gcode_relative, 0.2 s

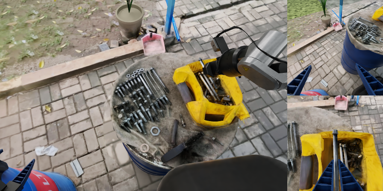R 513 -278 126, 46 8 -88, 17 -99 0, 10. L 245 410 211, 76 -31 -58, -39 -92 -1, 101. Camera 139 51 732, 44 -6 -89, -14 -99 0

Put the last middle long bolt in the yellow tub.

T1 G91 G1 X-6.5 Y-38.9 Z-28.5 A0.2 B-0.1 C-1.5 S0.0
